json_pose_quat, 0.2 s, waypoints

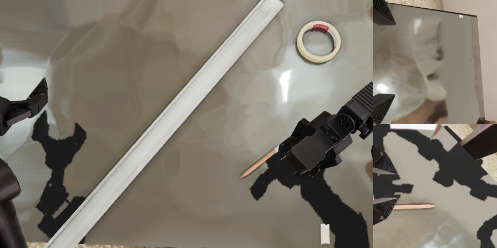R 319 -219 60, -22 27 -94, 78 63 0, 39. L 485 336 158, 79 -21 -58, -26 -96 0, 103. Camera 161 4 1039, 24 0 -97, 1 -100 0
{"right": {"position": [0.319, -0.219, 0.060], "rotation": [0.158, -0.425, -0.888, -0.076], "gripper": 0.039}, "left": {"position": [0.485, 0.336, 0.158], "rotation": [0.061, 0.880, -0.119, 0.457], "gripper": 0.103}}

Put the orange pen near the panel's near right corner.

{"right": {"position": [0.333, -0.181, 0.051], "rotation": [0.158, -0.428, -0.887, -0.078], "gripper": 0.035}}
